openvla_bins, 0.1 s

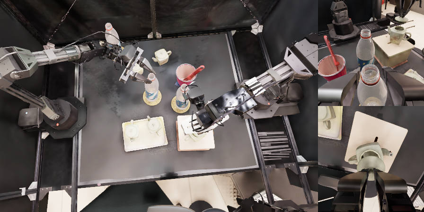R 150 84 704, 3 31 95, 94 -34 9, 7. L -30 -118 782, 85 48 21, -42 86 -28, 35. Camera 933, -1 -30 -95

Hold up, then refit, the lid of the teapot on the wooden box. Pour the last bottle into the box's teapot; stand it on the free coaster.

128 128 128 128 128 128 0 128 128 128 128 128 128 0
